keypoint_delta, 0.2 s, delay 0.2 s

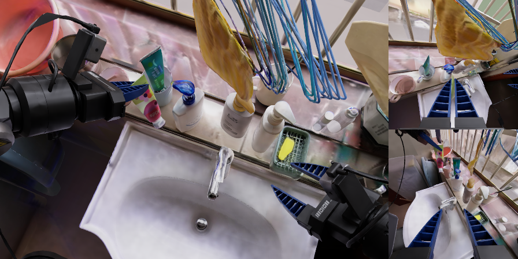R 170 591 112, -60 57 56, 69 1 73, 52. L -102 563 283, 70 57 43, 70 -41 -58, 6. Camera 859, 0 94 33, 100 0 0

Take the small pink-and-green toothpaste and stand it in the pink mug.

R514500494498499497504500503 L500500500495503504504497496
